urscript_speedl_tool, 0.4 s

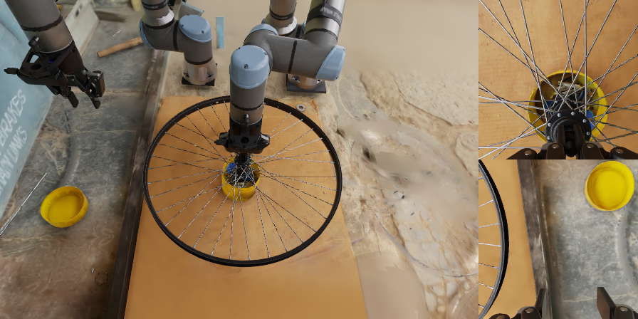R -371 529 544, 0 100 0, -100 0 5, 53. L 29 659 482, 0 100 0, -100 0 5, 12. Camera 831, 2 81 58, 100 -3 0

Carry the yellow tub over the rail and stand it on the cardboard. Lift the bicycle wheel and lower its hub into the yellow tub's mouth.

speedl(in_tool([0.000, 0.000, 0.000, 0.00, 0.00, 0.00]), a=5) # right
rq_move(103) # right
speedl(in_tool([0.000, 0.000, 0.005, 0.00, 0.00, 0.00]), a=5) # left
rq_move(255) # left
